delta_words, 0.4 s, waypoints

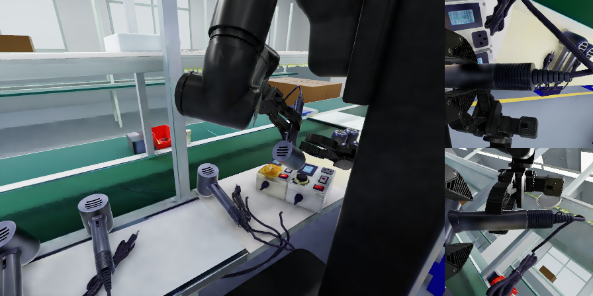R 270 267 660, -91 -27 31, 5 68 74, 57. L 234 226 693, 73 67 11, 51 -43 -74, 34. Camera 459, 0 40 92, 100 0 0

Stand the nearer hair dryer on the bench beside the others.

R right 26 down 9 near 8 tipnear 1 cw 1 tipright 1 open 1 L left 36 down 2 near 30 tipaway 3 cw 5 tipleft 2 close 34
